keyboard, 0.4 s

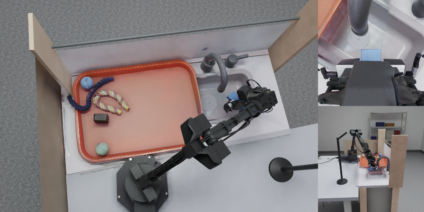R 294 833 258, -22 94 27, 76 -1 65, 28. Camera 947, 5 96 27, 100 -5 0

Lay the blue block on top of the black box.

> a18 r1 s15 i1 q3 x28
